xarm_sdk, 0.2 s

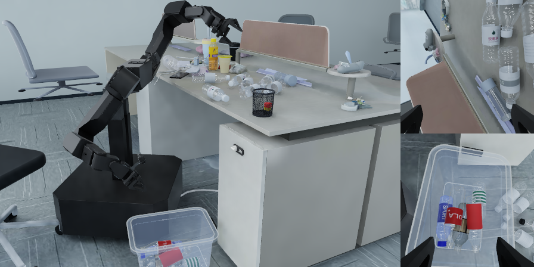R 124 -433 418, 66 21 -73, 44 -89 15, 59. L 503 104 1010, 79 -32 -53, -45 30 -84, 84. Camera 528 -1825 1189, -10 93 -34, 99 11 0
right.set_servo_cartesian([123.7, -433.1, 418.0, 168.7, -42.2, 34.1])
right.set_gripper_position(503)
left.set_servo_cartesian([503.3, 104.4, 1010.4, -122.3, 5.3, -115.3])
left.set_gripper_position(716)

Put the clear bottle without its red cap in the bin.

right.set_servo_cartesian([127.7, -433.8, 422.8, 168.2, -42.1, 35.2])
right.set_gripper_position(506)
left.set_servo_cartesian([503.4, 104.3, 1010.4, -122.3, 5.3, -115.3])
left.set_gripper_position(720)
